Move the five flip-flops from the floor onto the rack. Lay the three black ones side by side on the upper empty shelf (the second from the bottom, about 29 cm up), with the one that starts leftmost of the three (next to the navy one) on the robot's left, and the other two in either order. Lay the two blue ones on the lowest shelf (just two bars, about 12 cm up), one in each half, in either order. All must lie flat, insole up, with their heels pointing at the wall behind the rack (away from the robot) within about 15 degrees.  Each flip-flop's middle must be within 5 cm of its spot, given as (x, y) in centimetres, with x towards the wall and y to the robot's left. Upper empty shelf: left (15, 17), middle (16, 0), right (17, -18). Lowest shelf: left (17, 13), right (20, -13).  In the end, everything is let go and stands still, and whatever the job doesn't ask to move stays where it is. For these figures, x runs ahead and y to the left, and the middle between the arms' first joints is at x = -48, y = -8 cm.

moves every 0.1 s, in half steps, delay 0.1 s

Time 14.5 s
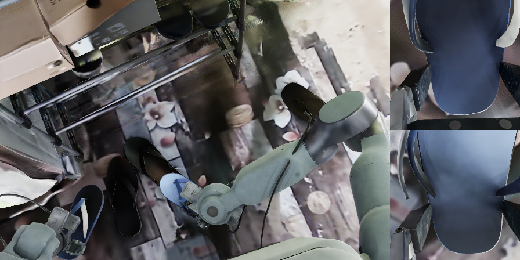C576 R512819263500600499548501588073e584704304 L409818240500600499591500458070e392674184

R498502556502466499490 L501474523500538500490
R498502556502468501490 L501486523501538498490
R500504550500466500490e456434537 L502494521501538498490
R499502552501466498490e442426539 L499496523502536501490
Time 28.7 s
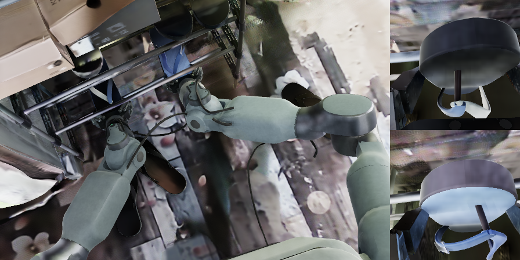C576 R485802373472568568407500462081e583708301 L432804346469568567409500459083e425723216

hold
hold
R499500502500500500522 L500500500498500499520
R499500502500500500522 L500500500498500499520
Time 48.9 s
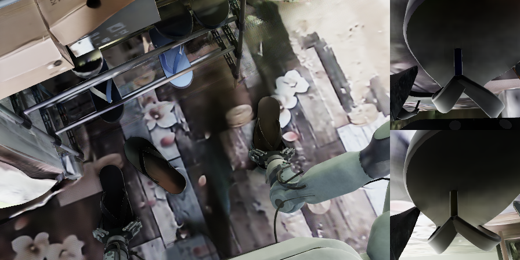C576 R560834321495575566400499495101e615706290 L439835262487575565402501479101e403700215

R510508480511502499500e524538440 L498502485513500504500e506524423
R511508483508502500500 L496504484510500503500e508520431
R509506490 L494506486
R505504497 L494500498
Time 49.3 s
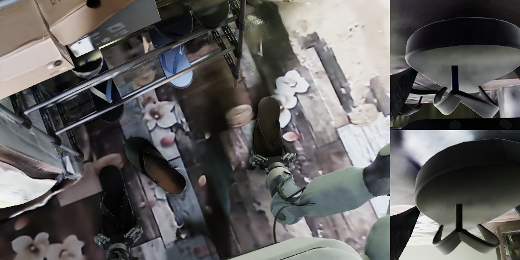C576 R561835318495570572400499494101e618712281 L439835259486570570402501480101e404704204

L497498503
R501502496
R501502496
R501502496
hold
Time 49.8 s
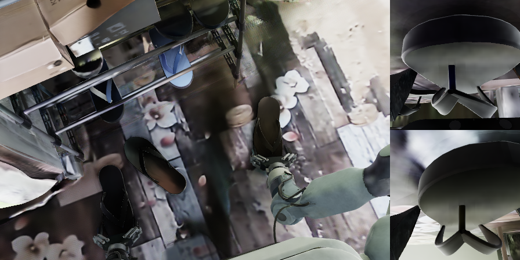C576 R561835318496569572400499495101e618712281 L438835259486570570402500480101e404704204

hold
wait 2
R500500500500500500460 L500500500500500500460
R500500500500500500460 L500500500500500500460
R502500501501500498460 L498500499500500500460
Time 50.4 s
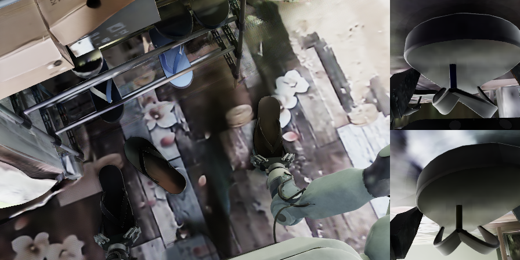C576 R561835318495569572400499494093e618712281 L438835259486570570402500480094e404704204

R502500501501500498460 L498500499500500500460
R499500502500500500460 L498500499500500500460
R493458502502498501490 L501458502504500501490
R489416501504494499490 L503414505508498502490
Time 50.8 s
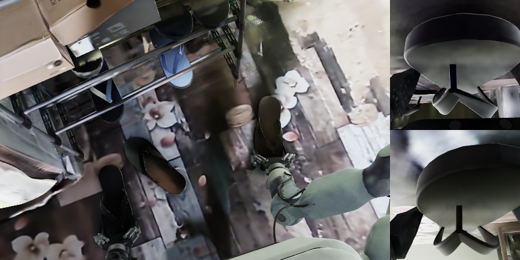C576 R562834318496569572400500495093e619711281 L438834259485569570402500480094e403703202

R474394505504488501490e561456491 L509392511506498500490e465440444
R460392503501484502490e566454480 L520390516e467436434
R459390498499484504490 L517384520503496497490
R452390498497480503490 L520382523506496495490
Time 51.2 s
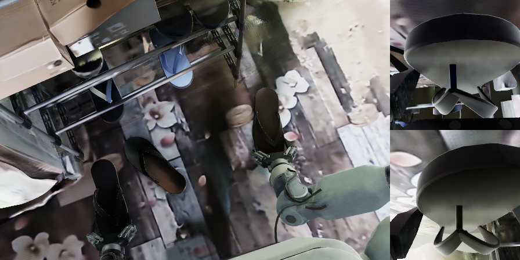C576 R558814319490568573401502485093e629702280 L437813261483567572402498479094e397691194

R450386506499478504490e547442495 L522382525503498497490
R450384506501478504490e547446489 L519382527502498499490e483436458
R453386503503478505490 L521378529505498497490e488438455
R449384504503478505490 L520380523505498497490
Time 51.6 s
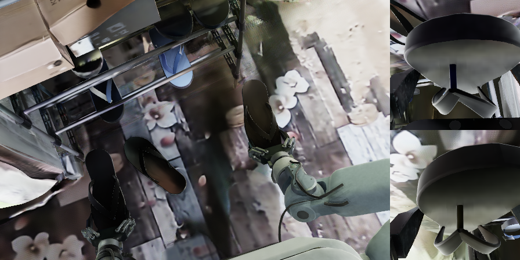C576 R550793319479569569405501470091e639691280 L439790265482566573403498477094e393678187

R452382509503478503490 L518382522
R450382506505478504490 L519380528505498497490
R448384512507480506490e525458487 L512390552505496497490
R445388515505482506490e520466487 L511402570503494497490
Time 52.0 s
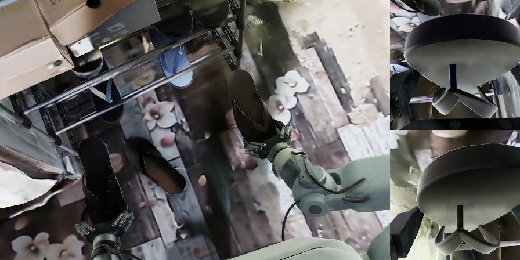C576 R541772320467567566411501455091e644680280 L441768270481566573403499476094e391667181

R446414528505490504490 L501432582504494499490
R444440540505496504490 L499462581504496499490
R445454546 L493480579504496499490
R467468534 L492484554
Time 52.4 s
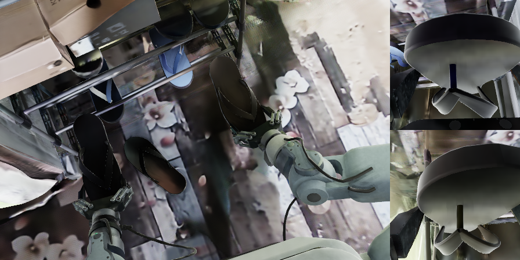C576 R531758325462566565414500449091e644678281 L441758284479566572404500472094e391668184

R468480538 L491490552504496501490e504534516
R460492549502504501490 L490498562500494500490e507546525
R448488562504506501490 L490496576502494501490
R466490544 L491496552
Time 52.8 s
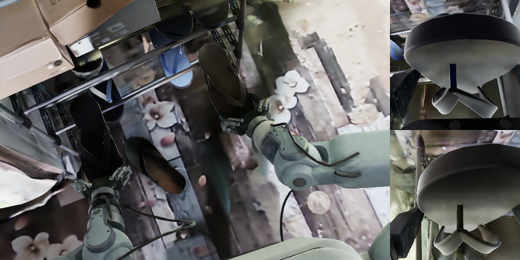C576 R522755334463565566413500451091e637683287 L439757297476565572405500468094e392675190

R470492545504504501490e471528514 L488494553502496501490
R465494554502506501490e461534520 L488498563500494500490
R455496560502508501490 L485492579504494499490
R472494544502506501490 L487494552
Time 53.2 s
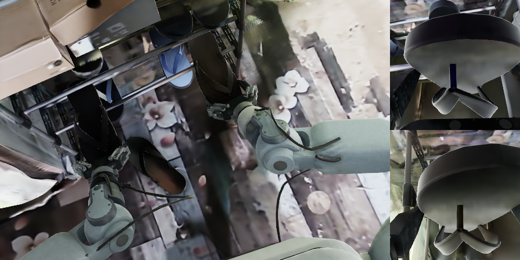C576 R516755342465565567411500454091e630688291 L438757307474565571406500466094e392681196

R473492548502504501490 L483496551502496501490
R470494558502504501490 L484498562
R461490570504506501490 L479492577502496501490
R475492549 L483494551e512526524
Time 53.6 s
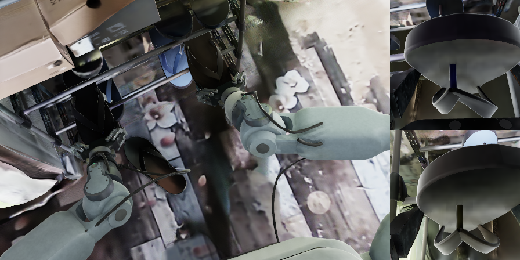C576 R509755351467565568410500457091e623691296 L435757318472565571407500463094e394685203

R477492549 L481494551502496501490e512526522
R475496557500504500490 L479502556
R470490564e462516514 L479498563502496501490
R476490551e471516508 L478494552
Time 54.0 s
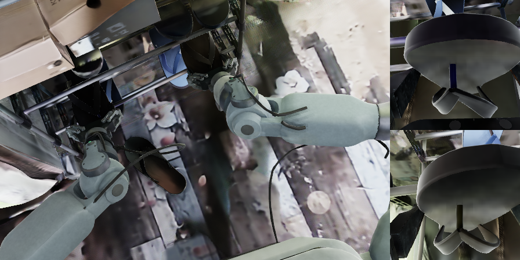C576 R504755361469565569409500459091e616693299 L431757329471565570408500462094e396689209

R485504537498504499490 L487506538498498499490
R488514526 L489514530494498498490
R487512523496502499490 L490512528495498496490
R489506524 L491508524
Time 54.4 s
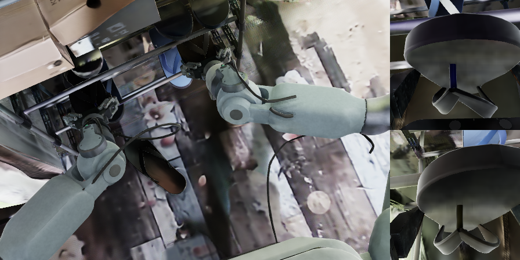C576 R501758368471567568408500460091e611695301 L429760337470567568408500460094e398691214

R489500522498500499490 L492504519498498499490
R493500517 L497504516
R494498515501500498490 L497502516
R494500513499500498490 L496504513498500499490
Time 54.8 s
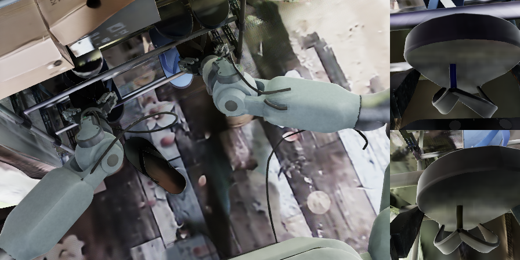C576 R500759371471568567408500460091e608695302 L427761339470568567409500459094e399692217

R494504513 L498504514
R494506513 L498502514499498498490
R498504508 L500502508
R501504504 L499500504
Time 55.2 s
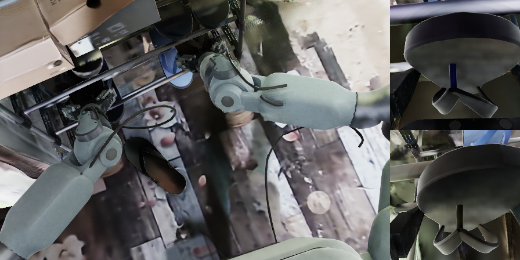C576 R499759373471569567408500460091e607695303 L427762341470569566409500459094e399693218

R501504502
R501504502
R501504502
R501504502
R501504502
R501504502
R501504502
R501504502
R501504502
R501504502
R501504502
R501504502498502499514 L502500501500502500514
R501504502498502499512 L502500501500502500509
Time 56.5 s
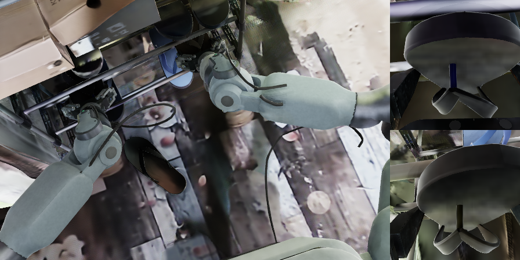C576 R498759373471569567408500461091e607695303 L427762342470570566409500459094e399693219

R501504502498500499509 L500500500500500500507
hold
hold
hold
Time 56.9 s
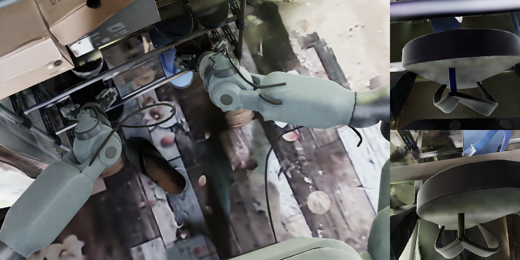C576 R498760373472570566408500461101e606695303 L427762342470570565409500459101e399693219

hold
R511486476499502502500 L504496493
R521474450 L508490486
R520472441499502504500 L510490482
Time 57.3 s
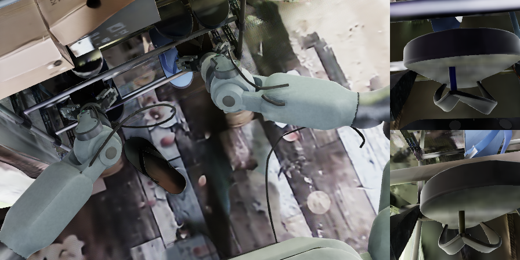C576 R502758369473570566407500462101e609695302 L427761341470569566409500459101e399692218

R517482434498506508500 L510492480
R522490432497510512500 L509494478
R523496423494508513500 L511494478
R513498450496504507500 L508498486
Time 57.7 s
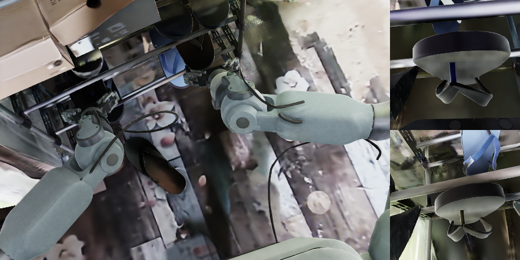C576 R507755357472569567406493468101e616696297 L429759337470569566409500459101e398691216

R520502454490508512500e529512471 L510498482
R532506447486514519500e548510458 L509496476
R536510448489512517500 L511498476
R533514458484510520500 L515498471
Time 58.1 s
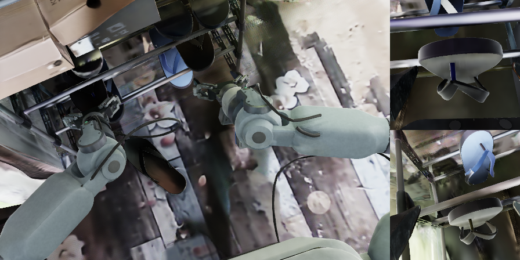C576 R512756349471571564405483475101e623697292 L430758334470569566409500459101e397691214

R540518464477512527500 L517500463
R548522479477514527500 L520502460
R546526485476512526500 L520502460
R542526492474514524500 L520502460
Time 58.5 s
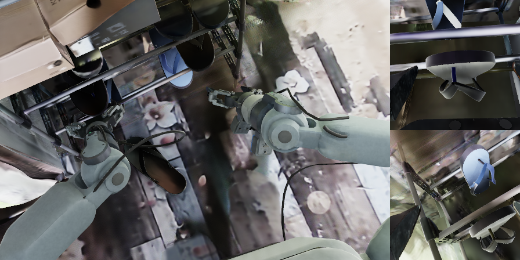C576 R519760342462574555408462487101e635692283 L433757328470569566409500459101e397690211

R540528497475516522500 L520502460
R529530494475516522500 L519504458
R526532491473518521500 L516502459e500504473
R515532486473520519500 L514502458e500502471
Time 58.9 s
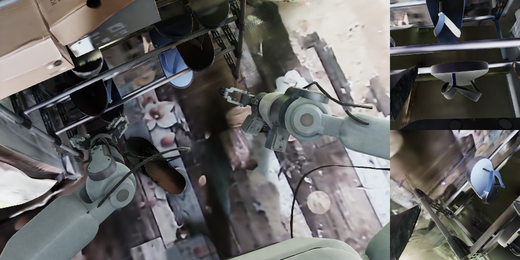C576 R526767339453577543417445509101e643687277 L436757319470569566409500459101e396689207

R508532486475520520500 L511502457
R499532481473520519500 L504500457
R501534482473522515500e499524481 L502502457
R491532481475522515500e494530484 L496502457
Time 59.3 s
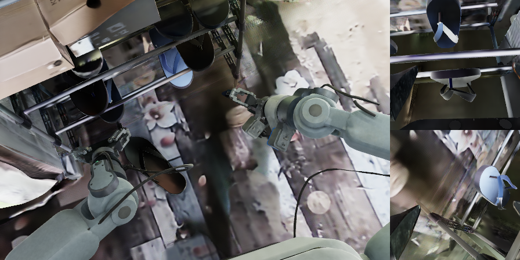C576 R527772335449578536427438529101e644688274 L437756313470569566409500459101e395688202

R485534475472524517500 L492502458
R483534474473524515500 L487502461
R478532475473524513500 L485504460
R475532472473524513500 L480504463
